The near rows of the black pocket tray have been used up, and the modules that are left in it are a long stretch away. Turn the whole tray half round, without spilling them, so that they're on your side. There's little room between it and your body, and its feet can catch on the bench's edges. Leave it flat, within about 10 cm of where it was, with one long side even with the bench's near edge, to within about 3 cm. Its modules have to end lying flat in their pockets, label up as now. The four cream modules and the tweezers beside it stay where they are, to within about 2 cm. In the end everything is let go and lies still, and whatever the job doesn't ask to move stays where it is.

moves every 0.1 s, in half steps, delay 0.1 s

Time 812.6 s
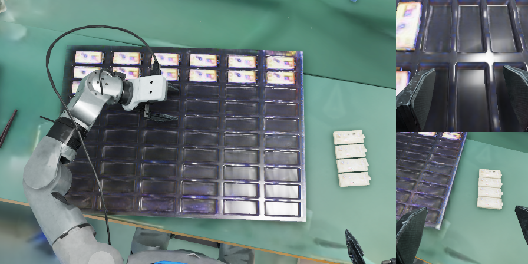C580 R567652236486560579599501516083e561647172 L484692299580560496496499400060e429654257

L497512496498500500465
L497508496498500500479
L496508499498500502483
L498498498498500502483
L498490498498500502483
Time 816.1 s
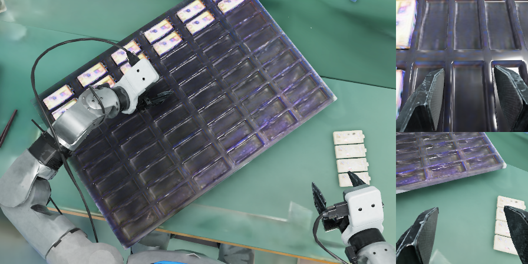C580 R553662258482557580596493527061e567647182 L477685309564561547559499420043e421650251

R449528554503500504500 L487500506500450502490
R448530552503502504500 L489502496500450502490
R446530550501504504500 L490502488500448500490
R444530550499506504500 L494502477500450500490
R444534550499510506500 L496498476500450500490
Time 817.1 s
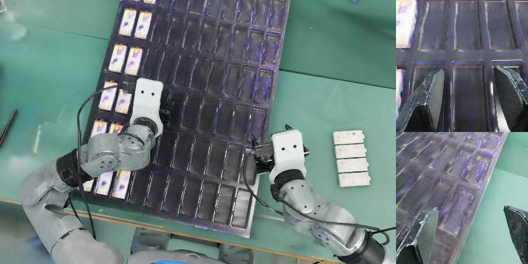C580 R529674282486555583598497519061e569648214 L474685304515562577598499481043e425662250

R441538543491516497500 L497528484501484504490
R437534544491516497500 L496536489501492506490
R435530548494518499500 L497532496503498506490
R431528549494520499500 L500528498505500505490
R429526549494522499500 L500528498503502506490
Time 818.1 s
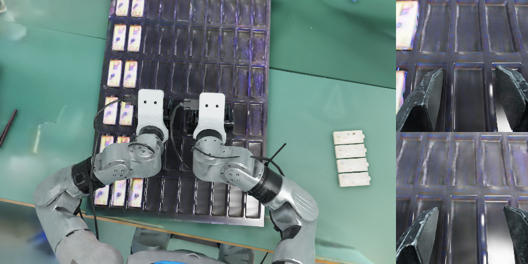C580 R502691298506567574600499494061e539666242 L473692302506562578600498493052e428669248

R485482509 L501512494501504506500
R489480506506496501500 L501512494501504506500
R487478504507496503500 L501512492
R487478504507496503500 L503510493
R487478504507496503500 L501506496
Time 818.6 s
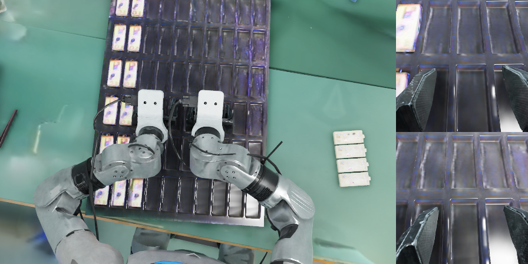C580 R502691299508567574600498492061e538666242 L473693302506561579600500492059e428670248

R489482504504496501500
R492488501
R496494501
hold
hold
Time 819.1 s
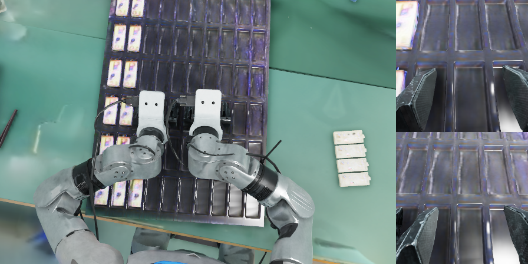C580 R500689299506565575600499493061e537665243 L473693302506561579600500492059e427670248

hold
R500508498 L500490500502504500500
R500518498 L500480500504510499500
R500528498 L496454503508522501500
R500532498 L494434503512532498500
R502528500 L487424504514540498500
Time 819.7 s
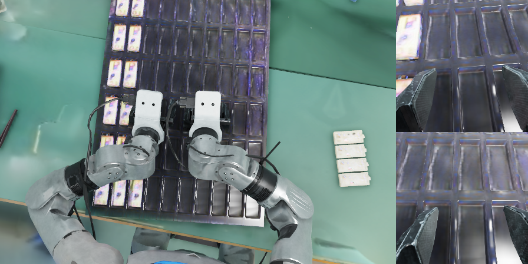C580 R500691299506566575600499494061e537666242 L472689302512558581599503484059e424666247

R502522500 L483422505515542495500
R502514500500502500465 L469430508515544493500
R502510500500502500465 L462432513517544491500e455440439
R502508500500502498479 L443436524521542490500e465448437
R500508498500500500484 L436432531524540488500
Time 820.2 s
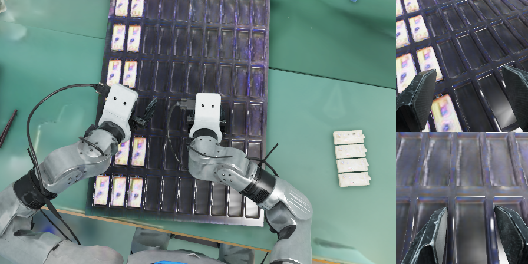C580 R500694299506565576600499493043e537668241 L465678302539552576588503453059e413651237

R502498500500500500484 L431436534527534491500
R502490498498500500484 L439440533527528489500
R502476498 L452454529521518492500
R500460500 L461468521515512495500
R498456502 L476482512508504497500
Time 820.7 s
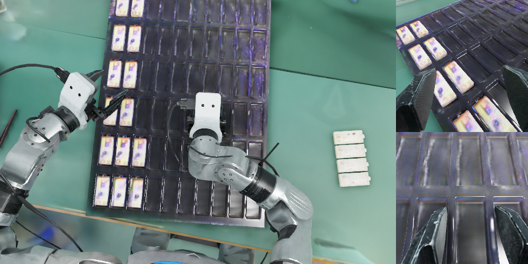C580 R501692298507566575600497493043e537667242 L453671306558541570576504435059e409647230

R494456503e491496506 L487486508506500497500
R494468503505500505490e490502502 L491488508
R495478505505500505490 L493488507
R499484506 L493488507
R499486506 L495488507
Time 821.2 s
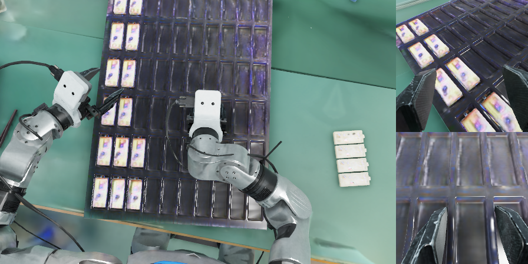C580 R501688298507567574600497493043e536666243 L451671307560540569574505433059e409647230

R497488505 L497490505
R497488505 L499492504
R497490505 L498496502
R497492505
R498494502
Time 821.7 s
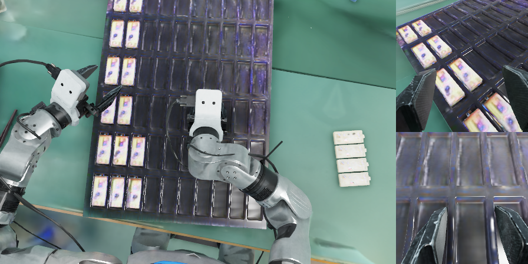C580 R501687298507566575600498493043e536666243 L451669308560538571575505434059e409647230

R498496500
hold
hold
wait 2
R501502506500496500490
R504500511500492500490
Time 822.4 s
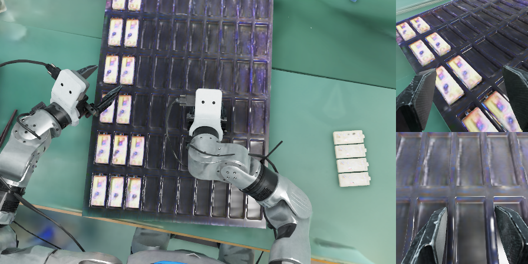C580 R500686299506565576600499493043e537666243 L450669308560538571575505434059e409647230

R507502519500478498490
R510504525498468498490
R511504529498456498490
R508506531496448501490
R508506531498446498490e527466503
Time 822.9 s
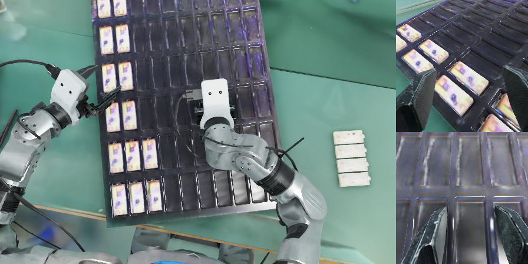C580 R502686304489565575599499515043e542661243 L450669308560538571575505434059e409647230

R509510529498446498490e519468505
R506510523496448499490
R510504525498450498490
R504506510498450498490
R500508498498448500490
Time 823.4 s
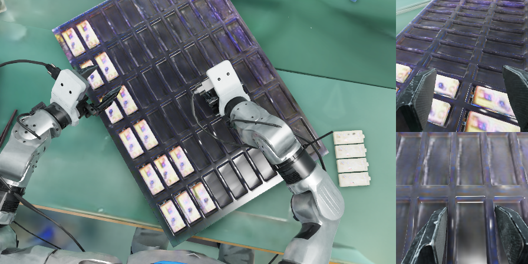C580 R502686310460565564584499554043e546653245 L450669308560538571575505434059e409647230

R497506484498448500490
R494504479500448500490
R491504469500450498490
R488504466498450498490
R487504462498450498490
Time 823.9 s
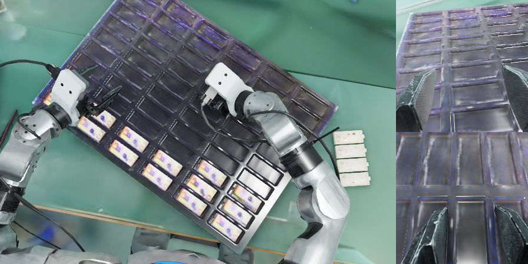C580 R498686305437565542555499583043e547649245 L450669308560538571575505434059e409647230

R487504462498452500490
R487506460498458500490
R487508460498466500490
R493514463498478498490
R494520465498486498490
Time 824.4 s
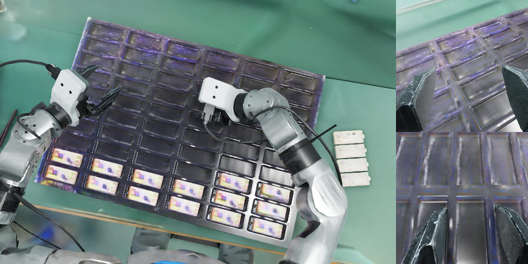C580 R493687296426565519523499597043e546649246 L450669308560538571575505434059e409647230

R502526477496496499490
R507528493e501524494
R509524505496506501490e497522496
R509518506496506501490
R511512506496506501490
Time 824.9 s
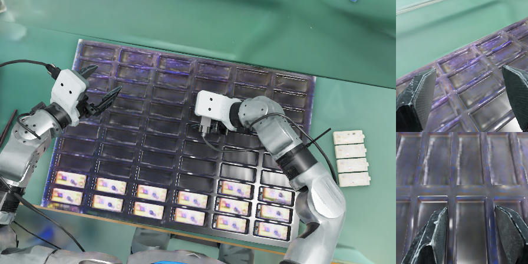C580 R492691292426566514517499599043e546652245 L450669308560538571575505434059e409647230

R509512505496506501490
R507510503494506503490
R509508503496506501490
R509506503496506501490
R509504505496506501490
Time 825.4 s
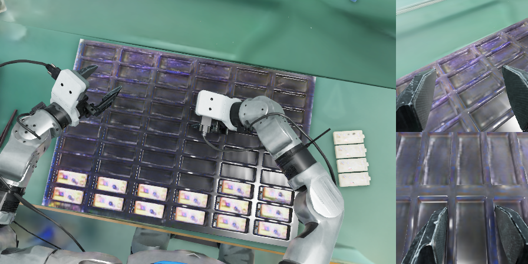C580 R492692292425565514517499599043e546653245 L450669308560538571575505434059e409647230

R509506505496506501490
R509506505496506501490
R507504503
R504502501
hold
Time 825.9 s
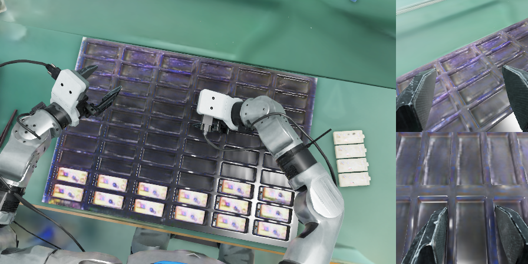C580 R493693293425565514519500598043e546653245 L450669308560538571575505434059e409647230

hold
hold
hold
hold
R500500500500500500518
R500498500500500500518
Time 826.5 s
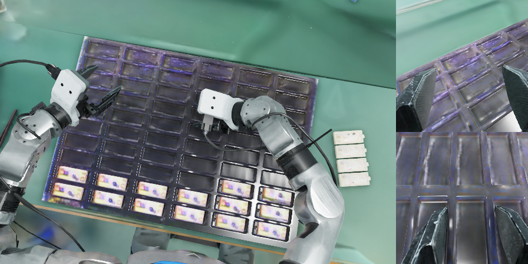C580 R493693293425565515520500598045e546653245 L450669308560538571575505434059e409647230

R502488500502502500514
R502478500
R506450499502508502500
R510428498505512503500
R525418494505516505500
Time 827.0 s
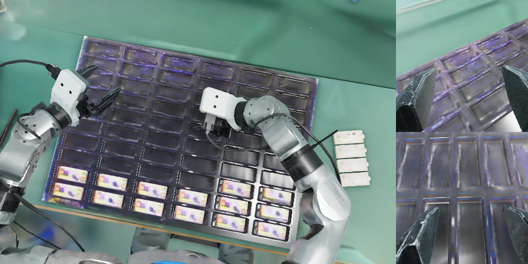C580 R495687292426565517523500597060e549650243 L450669308560538571575505434059e409647230

R530420487505514505500
R546430484505514505500
R555440480507514505500
R558460482507514505500
R556474482505510505500
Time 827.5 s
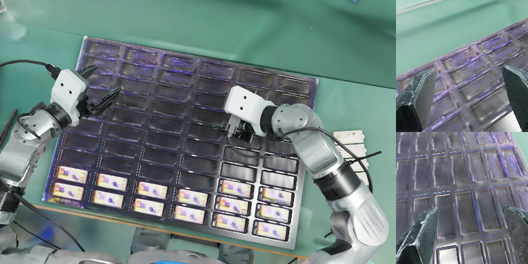C580 R506673289427562529535498594060e559643236 L450669308560538571575505434059e409647230

R538484487505506505500e523508470
R527488493505504503500e514510477
R512492498
R509494503
R505498503
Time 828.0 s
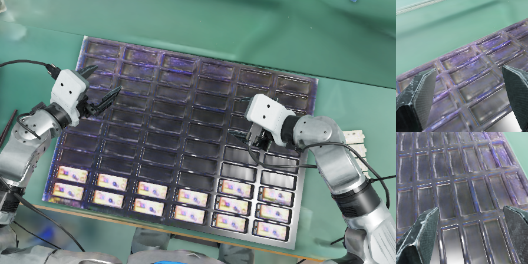C580 R512670287427560533539497592060e564643230 L450669308560538571575505434059e409647230

R505500503
R505500503
R503500504
hold
hold
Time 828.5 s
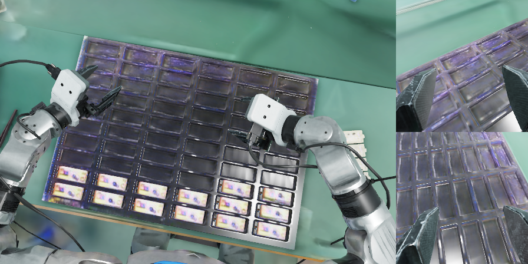C580 R513670287427560533539497592060e564643230 L450669308560538571575505434059e409647230

hold
hold
hold
hold
hold
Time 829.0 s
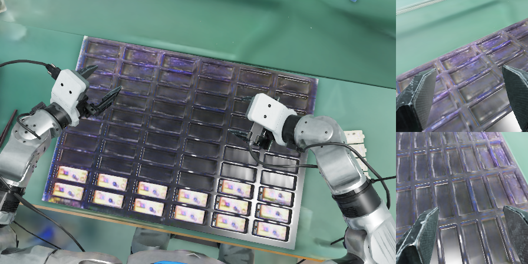C580 R513670287427560533539497592060e564643230 L450669308560538571575505434059e409647230

hold
hold
hold
hold
hold
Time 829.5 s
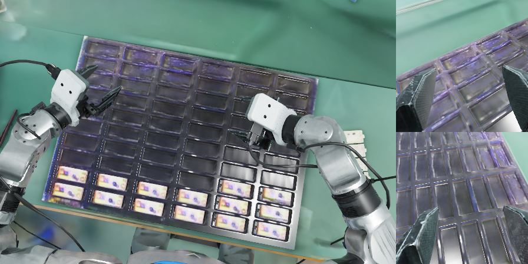C580 R513670287427560533539497592060e564643230 L450669308560538571575505434059e409647230

hold
hold
hold
hold
hold
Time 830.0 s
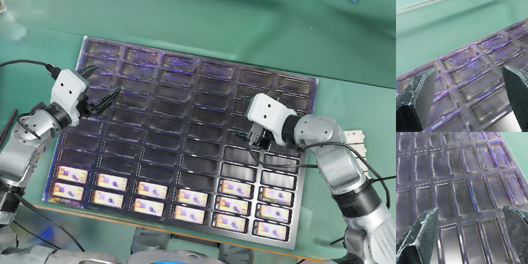C580 R513670287427560533539497592060e564643230 L450669308560538571575505434059e409647230

done
